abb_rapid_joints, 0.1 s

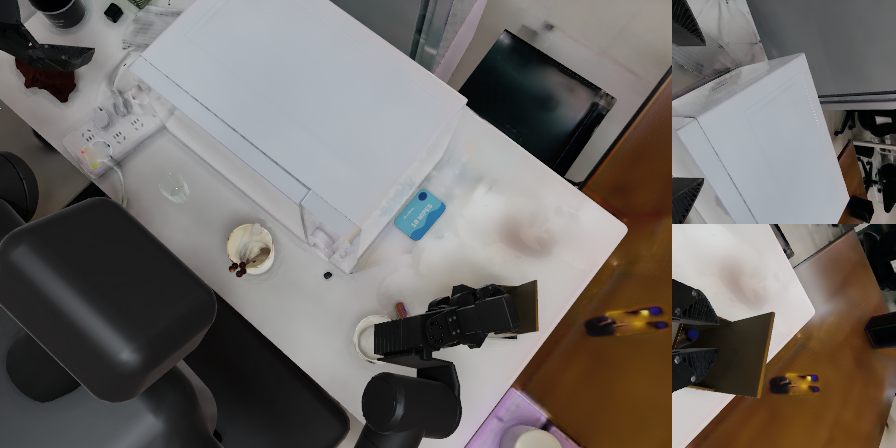R joints 10 -22 7 -127 -66 35 -66, 449 -276 122, 69 -27 -67, -47 -87 -14, 23. L joints 43 30 82 -150 40 68 -62, 264 426 348, 73 -34 -60, -41 -91 2, 108. Camera 165 -182 1124, 18 19 -97, 72 -69 0
T_ROB_R: MoveAbsJ [9.8,-21.8,6.5,-126.9,-65.9,34.9,-66.4], vmax, fine, tool0;
T_ROB_R: g_MoveTo 23.3;
T_ROB_L: MoveAbsJ [43.1,29.7,82.5,-149.8,39.8,68.0,-62.0], vmax, fine, tool0;
T_ROB_L: g_MoveTo 108.0;

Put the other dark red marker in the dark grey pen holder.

T_ROB_R: MoveAbsJ [15.0,-26.4,0.7,-137.5,-73.4,39.5,-68.8], vmax, fine, tool0;
T_ROB_R: g_MoveTo 27.7;
